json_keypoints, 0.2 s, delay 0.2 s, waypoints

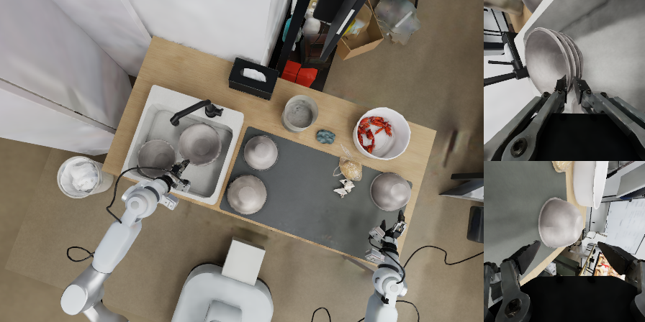R 713 -503 109, 83 -16 -54, 53 -10 84, 101. L 671 371 147, 59 -18 -79, -75 23 -62, 16. Camera 649 139 1324, 8 2 -100, 29 -96 1
{"right": {"points": [614.2, -483.9, 173.2, 681.2, -497.3, 57.4, 745.5, -509.5, 159.7]}, "left": {"points": [600.2, 392.5, 241.0, 657.8, 375.6, 135.5, 685.0, 367.3, 157.8]}}

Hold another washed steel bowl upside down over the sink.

{"right": {"points": [612.9, -484.6, 173.3, 678.9, -497.6, 56.8, 744.1, -510.3, 158.4]}, "left": {"points": [600.2, 392.6, 241.2, 658.5, 375.7, 136.4, 684.1, 367.8, 157.4]}}
